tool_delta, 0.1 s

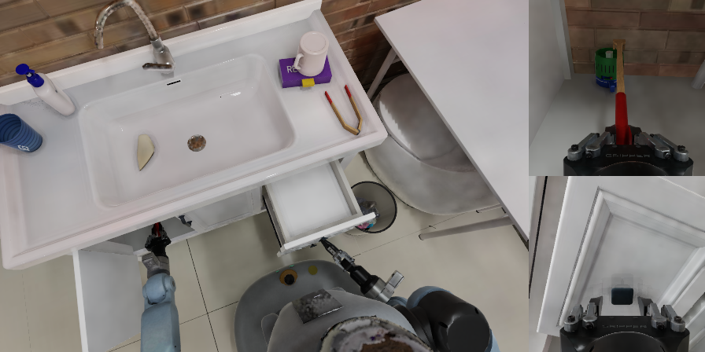R 196 990 86, -68 15 71, 34 93 12, 50. L -433 1204 174, -29 53 80, 94 -1 35, 18. Camera 1339, 0 95 30, 100 0 0

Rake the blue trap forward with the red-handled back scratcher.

R500500500500500500501 L496485498501500501482
